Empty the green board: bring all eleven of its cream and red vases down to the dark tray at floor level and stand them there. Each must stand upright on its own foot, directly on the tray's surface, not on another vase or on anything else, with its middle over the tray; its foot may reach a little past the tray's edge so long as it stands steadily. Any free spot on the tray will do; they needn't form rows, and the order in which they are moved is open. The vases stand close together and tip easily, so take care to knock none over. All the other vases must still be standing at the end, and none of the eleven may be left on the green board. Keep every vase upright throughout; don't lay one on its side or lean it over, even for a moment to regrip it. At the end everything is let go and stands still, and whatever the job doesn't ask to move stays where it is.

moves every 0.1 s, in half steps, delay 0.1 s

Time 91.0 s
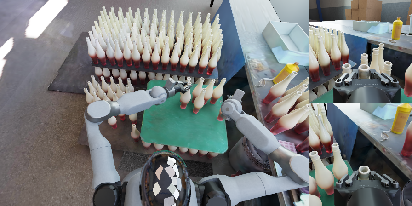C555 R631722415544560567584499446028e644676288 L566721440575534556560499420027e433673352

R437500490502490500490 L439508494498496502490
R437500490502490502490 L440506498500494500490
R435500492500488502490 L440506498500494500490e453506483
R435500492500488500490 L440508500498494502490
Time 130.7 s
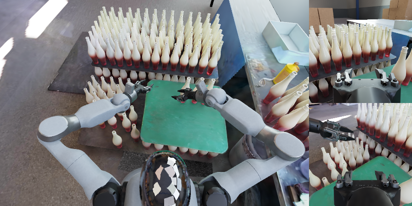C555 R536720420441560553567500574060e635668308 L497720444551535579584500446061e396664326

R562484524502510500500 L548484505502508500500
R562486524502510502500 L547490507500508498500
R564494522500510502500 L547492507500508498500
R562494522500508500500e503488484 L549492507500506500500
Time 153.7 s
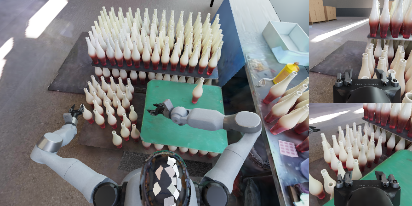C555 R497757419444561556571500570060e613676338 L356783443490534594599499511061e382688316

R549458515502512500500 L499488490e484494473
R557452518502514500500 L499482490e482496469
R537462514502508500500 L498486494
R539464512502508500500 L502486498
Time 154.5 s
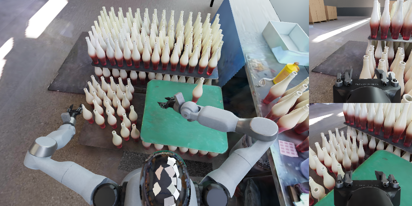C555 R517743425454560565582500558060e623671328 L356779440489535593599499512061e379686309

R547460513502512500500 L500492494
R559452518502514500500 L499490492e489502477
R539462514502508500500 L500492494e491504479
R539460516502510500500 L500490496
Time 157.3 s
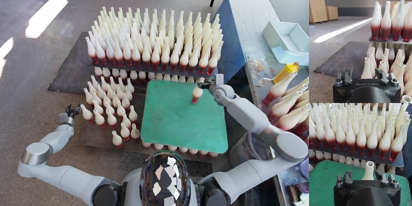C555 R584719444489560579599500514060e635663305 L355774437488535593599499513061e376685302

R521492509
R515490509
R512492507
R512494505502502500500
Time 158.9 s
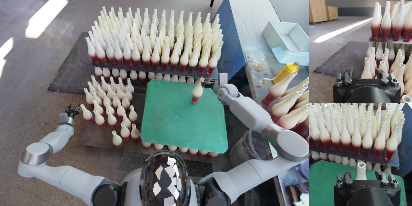C555 R590718446491560579599500511060e633659305 L355774437488535593599499513061e376685302

hold
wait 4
R495514514
R492526531
R490538539
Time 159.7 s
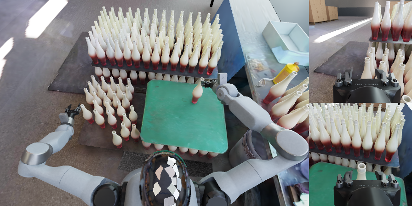C555 R590719448491559580599500511060e632659306 L355774437488535593599499513061e376685302

R493540541
R492542539
R494542538
R496534530
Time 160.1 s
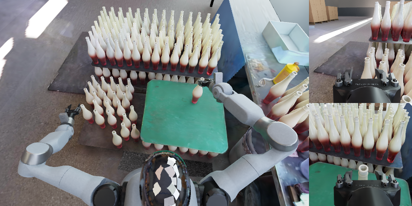C555 R588726456491560580599500512060e628659314 L355774437488535593599499513061e376685302

R498526524
R499514514500502500460
R498504506500502500460
R498500502500502500460
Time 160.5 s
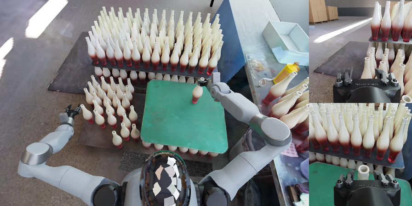C555 R588730459492560580599500511041e626660319 L355774437488535593599499513061e376685302

R498500500500500500469
R498500500500500500473
R498500500500500502473
R498500500500500502473
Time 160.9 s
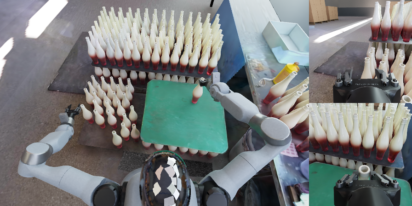C555 R588730460492560580599500510028e626660319 L355774437488535593599499513061e376685302

R498492500
R498482500
R498460500
R496440502
R496450506
R499470508
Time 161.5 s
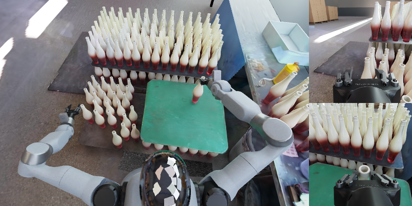C555 R588725459492560579599500510028e626658318 L355774437488535593599499513061e376685302

R500488504
R500490502
R498490502
R498490502
R498490502
R498490502
R498490502
R498492502
R500494502
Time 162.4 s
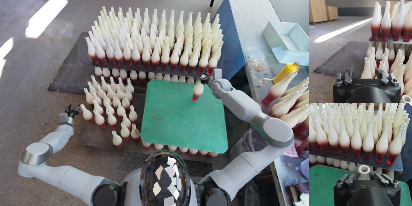C555 R588723459491560580599500510028e626658317 L355774437488535593599499513061e376685302

hold
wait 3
R486498495500498500490
R473500488500496500490
R454502477498492500490
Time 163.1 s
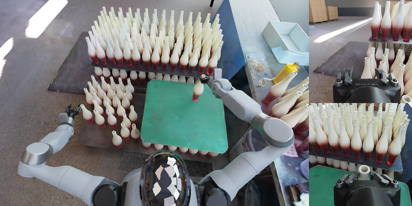C555 R587723459491560580599500511028e626658317 L355774437488535593599499513061e376685302

R444502471500490500490
R442500470500490500490
R442500470500490500490
R442496472502488500490
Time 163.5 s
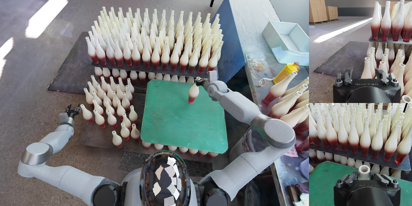C555 R577723453487561578599500517028e626657316 L355774437488535593599499513061e376685302

R442496472502488502490
R442498472502488502490
R442498472502488502490
R442498472500488500490
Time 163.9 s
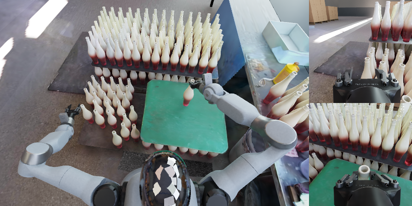C555 R566723448480560577597500525028e626656315 L355774437488535593599499513061e376685302

R442498472500486500490
R440498470502486500490
R442500468500486500490
R442498470500486502490
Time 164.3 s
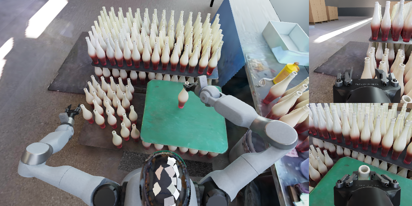C555 R555723442474561575594500533028e626655315 L355774437488535593599499513061e376685302

R442498472502484502490
R442500470502484500490
R442500470500486500490
R440498470500484500490
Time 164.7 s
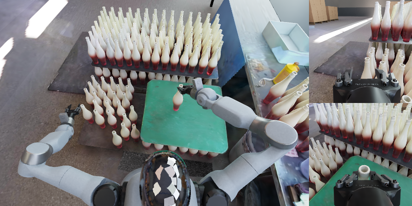C555 R544723436466561572591500542028e625654315 L355774437488535593599499513061e376685302

R440498470502484500490
R442500470502484500490
R440500468500484502490
R442498470500484502490
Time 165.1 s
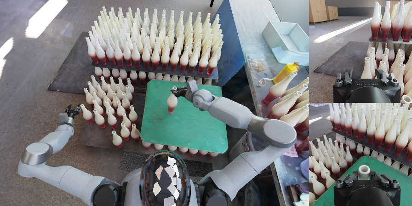C555 R533723430459561568585500552028e624653316 L355774437488535593599499513061e376685302

R442500470500484502490
R442502470500484502490
R442502470500484500490
R442502470502484500490
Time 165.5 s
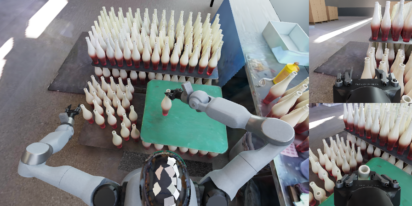C555 R522722425451561563579500561028e622652318 L355774437488535593599499513061e376685302

R442502468502484502490
R442504466500484502490
R442504468500484500490
R442502470500484500490
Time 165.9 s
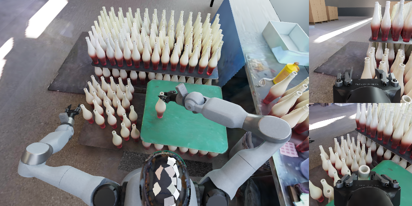C555 R512722419446560558573500568028e619651320 L355774437488535593599499513061e376685302

R442502468500484502490
R442502468500484502490
R442502468500484502490
R442502468500484502490
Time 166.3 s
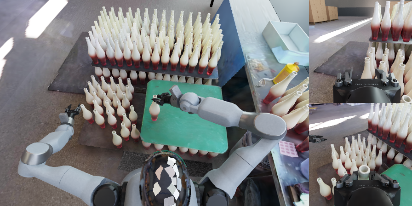C555 R500722413439560551564500577028e615650323 L355774437488535593599499513061e376685302

R444502467500484502490
R444502467500484500490
R444500469500486500490
R444500471500486502490
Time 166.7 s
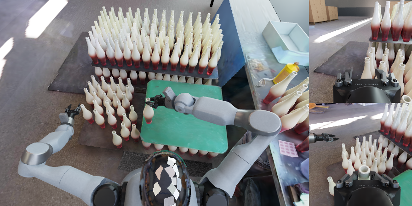C555 R489723406434561544555500583028e611649327 L355774437488535593599499513061e376685302

R444500471500486502490e481510523
R444502471500486502490
R446506469498486502490
R448512469498488500490
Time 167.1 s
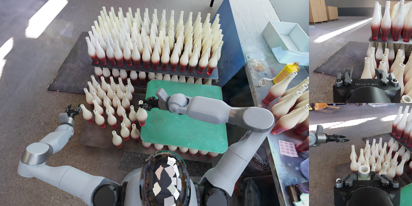C555 R478722400429560538547500588028e606649331 L355774437488535593599499513061e376685302

R446512473500488500490
R446516473500488502490
R448520473500488502490
R450526473500490502490
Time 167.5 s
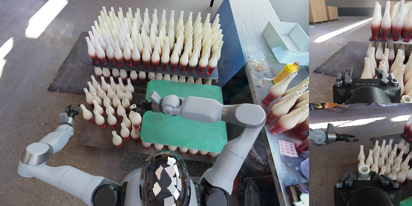C555 R467725395427561531539500592028e600649336 L355774437488535593599499513061e376685302

R450528473500490502490
R456536477500492502490
R459542479498494502490e474530530
R463548480498494502490
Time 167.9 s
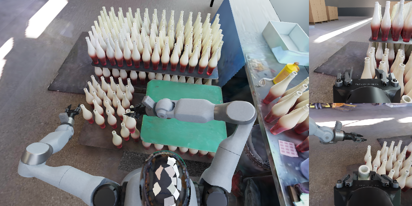C555 R458731390425560527533499594028e593651341 L355774437488535593599499513061e376685302

R465550480498494502490
R473554484
R479560487500496500490
R483564489
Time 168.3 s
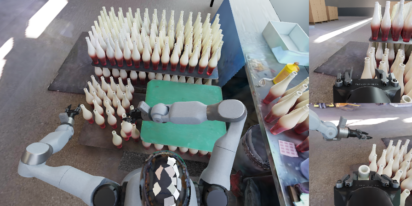C555 R452739387424560524530500595028e589656346 L355774437488535593599499513061e376685302

R485566491e490554527
R490566493498498502490e496560524
R491566491
R494564494
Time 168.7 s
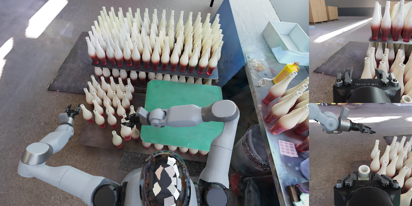C555 R449753385423560523528499596028e585666351 L355774437488535593599499513061e376685302

R498568494
R500568496e497558516
R502568496e501564514
R502568496
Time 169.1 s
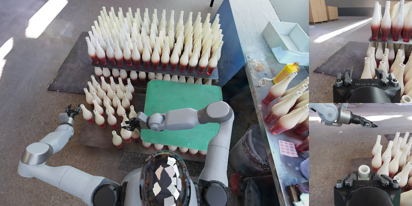C555 R449765385423560523527499596028e583674354 L355774437488535593599499513061e376685302

R500566496
R500566496
R500566496e496558506
R502568496e498560506
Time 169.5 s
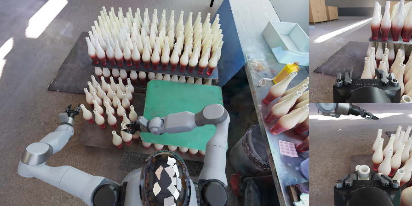C555 R449777385423560523528499596028e582683356 L355774437488535593599499513061e376685302

R500568494
R500566494
R500564494
R502544494
